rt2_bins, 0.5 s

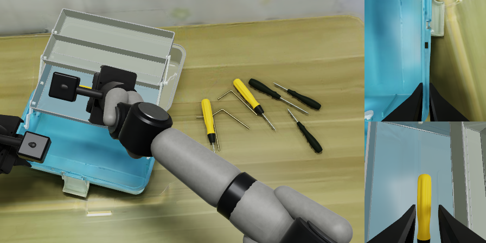R 573 155 103, 50 44 -75, 86 -27 42, 25. L 451 291 71, -11 -32 -94, -96 29 1, 7. Camera 183 11 879, 38 -2 -92, -4 -100 0

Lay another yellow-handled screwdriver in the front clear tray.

0 123 119 153 130 133 119 183 128 128 128 128 128 128 255
